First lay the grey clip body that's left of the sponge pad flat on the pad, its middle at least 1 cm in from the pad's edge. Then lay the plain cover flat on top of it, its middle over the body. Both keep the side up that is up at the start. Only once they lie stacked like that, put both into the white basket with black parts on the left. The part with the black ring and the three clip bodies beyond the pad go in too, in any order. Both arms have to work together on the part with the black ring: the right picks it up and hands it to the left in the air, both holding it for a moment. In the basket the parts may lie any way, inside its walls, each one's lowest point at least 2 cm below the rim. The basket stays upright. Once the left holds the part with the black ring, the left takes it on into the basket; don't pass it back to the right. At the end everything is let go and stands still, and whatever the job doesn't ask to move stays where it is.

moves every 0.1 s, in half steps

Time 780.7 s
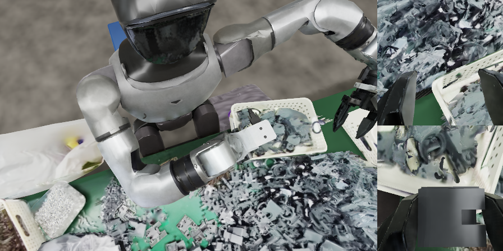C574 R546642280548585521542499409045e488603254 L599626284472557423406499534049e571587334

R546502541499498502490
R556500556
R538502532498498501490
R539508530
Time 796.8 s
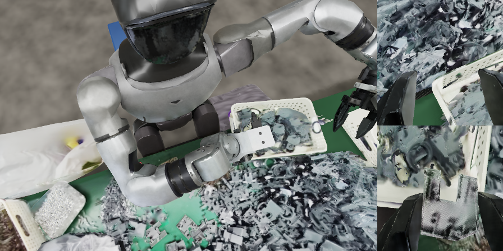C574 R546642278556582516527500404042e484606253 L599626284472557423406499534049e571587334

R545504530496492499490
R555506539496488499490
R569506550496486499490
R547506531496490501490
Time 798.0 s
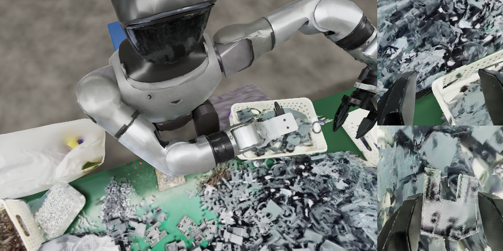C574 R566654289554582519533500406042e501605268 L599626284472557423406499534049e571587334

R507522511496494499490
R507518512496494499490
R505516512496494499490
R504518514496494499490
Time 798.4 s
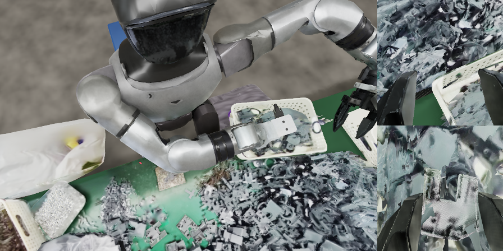C574 R567658289554582519533500406042e502607269 L599626284472557423406499534049e571587334

R504516514496494499490
R503510511496494499514
R501504511498494499513
R500502513498494499511
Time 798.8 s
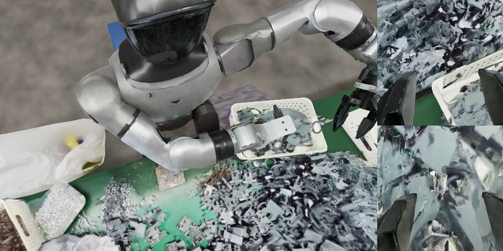C574 R568659289555582519533500406053e502607270 L599626284472557423406499534049e571587334

R500502513498494499500
R500502513496494499500
R500500515496494499500
R499500510
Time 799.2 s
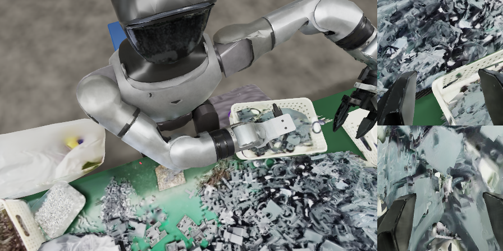C574 R568659290555582519534499406054e502607271 L599626284472557423406499534049e571587334

R500500506
hold
hold
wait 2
R490464497
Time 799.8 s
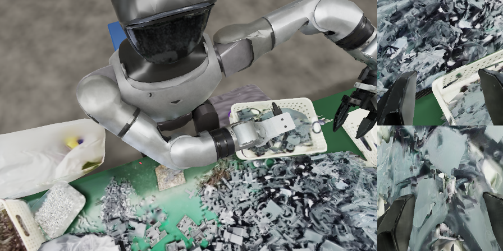C574 R568659291554582519535499406054e502607271 L599626284472557423406499534049e571587334

R479428494
R455404484504502501500
R434402476506504502500
R427432466504506499500
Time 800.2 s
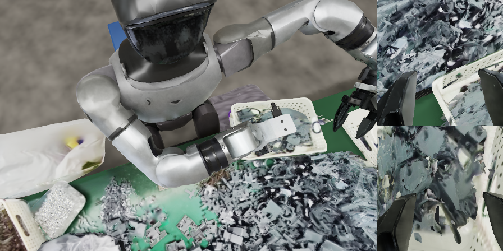C574 R559645284555582515531497405054e496604261 L599626284472557423406499534049e571587334

R427462472504504499500
R432482467504506499500
R454486478
R457488475503506497500
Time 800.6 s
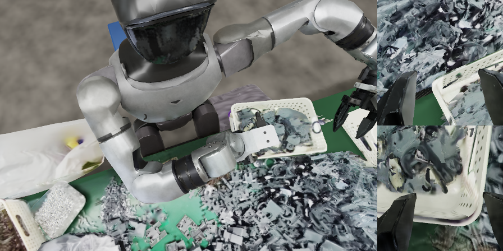C574 R548643278555582514527498404054e486606254 L599626284472557423406499534049e571587334

R453492463503508497500
R440496449501510498500
R459494469
R461496470502512499506
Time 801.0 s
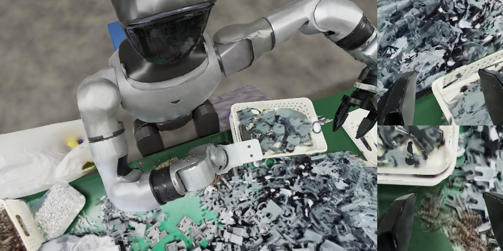C574 R539644270556583510521498402055e476608251 L599626284472557423406499534049e571587334

R458500458503524497506
R459500455502526499500
R464500454501526496500
R464502446501532496500
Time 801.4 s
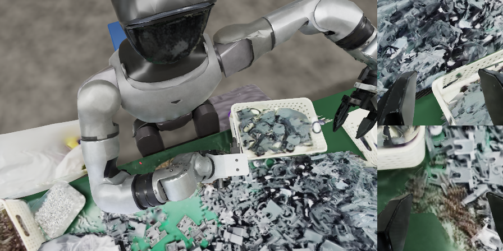C574 R533645263556583503508499400059e468610251 L599626284472557423406499534049e571587334

R469504451501528498500
R471502452501528496500
R466506444501532496500
R470506447499528498500
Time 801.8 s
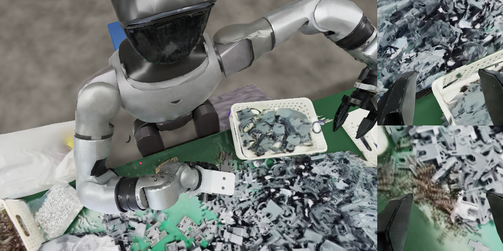C574 R524648253555583492487500401059e459612252 L599626284472557423406499534049e571587334

R473504444499530498500
R467506436499534498500
R468506440499532498500
R468506438497530497500e475514513
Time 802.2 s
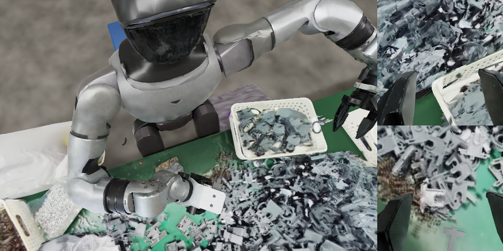C574 R519650244553583484471499404059e454613253 L599626284472557423406499534049e571587334

R464508433499534498500e477514514
R466506440498530499500
R467504442498528499500
R468504445498528499500
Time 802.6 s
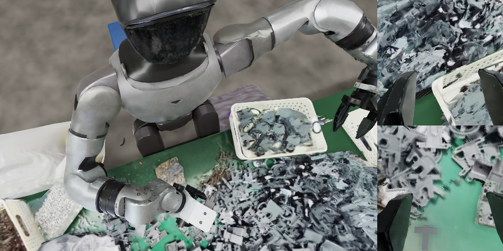C574 R513653234548584474454499411059e451615255 L599626284472557423406499534049e571587334

R468506447499528498500
R477502458499522498500
R481500465499518498500
R482498470498514499500
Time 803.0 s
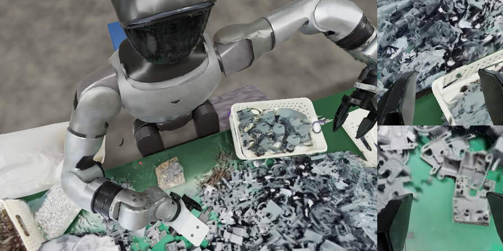C574 R509655228545584468444499417059e449615256 L599626284472557423406499534049e571587334

R483500472498514499500
R485500475498512499500
R488498478499510498500
R487498480499510498500
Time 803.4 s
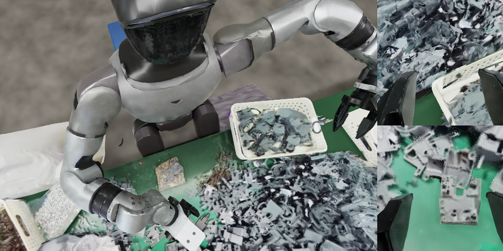C574 R507656225543584466439498421059e449615256 L599626284472557423406499534049e571587334

R488498478499510498500
R489498480498510499500
R492494485498506499500
R495492490
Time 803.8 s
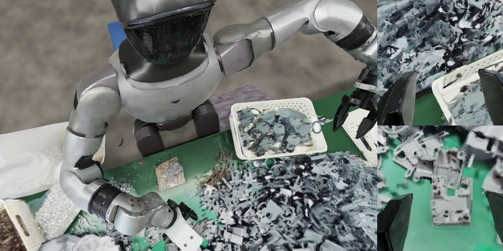C574 R505656224541584464436499423059e448615257 L599626284472557423406499534049e571587334

R498492493
R496492493
R496494493
R500494494
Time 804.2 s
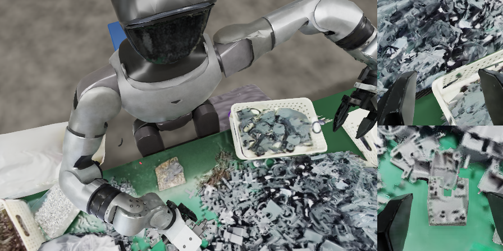C574 R505656223541584464436498423059e448615257 L599626284472557423406499534049e571587334

R501496496
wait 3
R500530500500502500500
R500560500500504500500
R498558501
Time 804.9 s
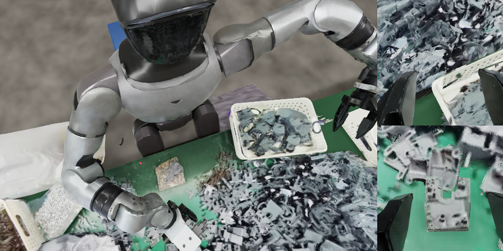C574 R505661222541583462434499425059e448617258 L599626284472557423406499534049e571587334

R499546504
R501538504
R500532506
R498524506
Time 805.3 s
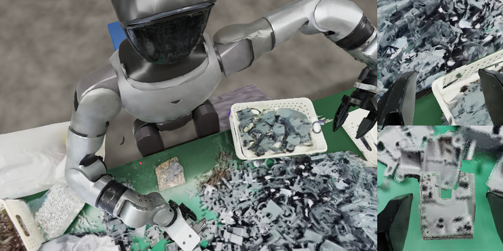C574 R505666222541583462434498425059e449619259 L599626284472557423406499534049e571587334

R500514506502500501460
R500512508502500501460
R502508509502498501460
R502508509502498501460
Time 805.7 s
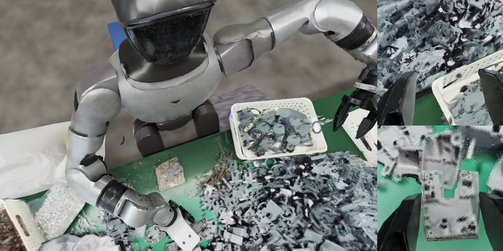C574 R505666222541583461433498426044e449619259 L599626284472557423406499534049e571587334

R502508509502498501460
R502508509502498501460
R500486508
R500462508
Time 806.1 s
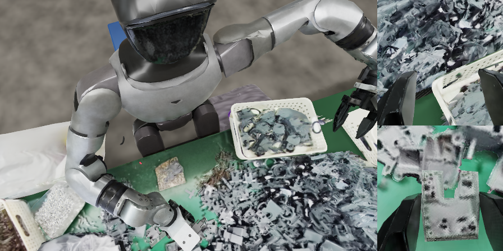C574 R505666222541583462434498425044e449618259 L599626284472557423406499534049e571587334

R502442509
R504432501
R503454503
R501478502
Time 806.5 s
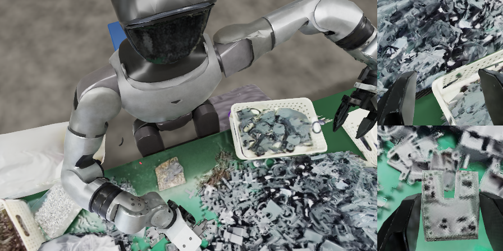C574 R505657223541583462434498425044e448616257 L599626284472557423406499534049e571587334

R500492500
R499494498
R501494498
R501494498
R500494500
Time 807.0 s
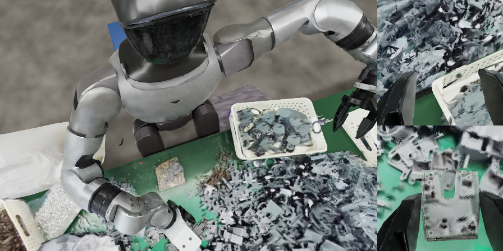C574 R505657223541583462434499425044e448616257 L599626284472557423406499534049e571587334

hold
hold
hold
hold
R515494521500488500490
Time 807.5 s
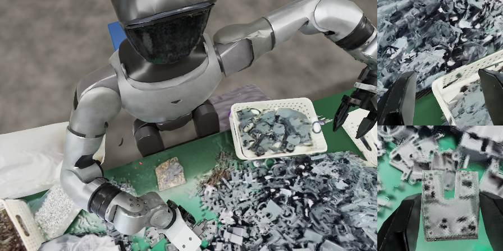C574 R505656223541583463435499424044e448615257 L599626284472557423406499534049e571587334

R529486544500476500490
R539482564500464500490
R544486576500458500490
R532492560502468501490
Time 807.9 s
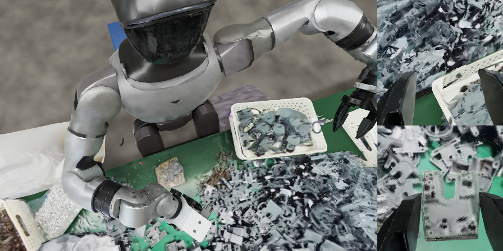C574 R511652232548582470450498414044e450615256 L599626284472557423406499534049e571587334

R534490560502468501490
R539488566502464501490
R533492558502470501490
R530492559501470502490
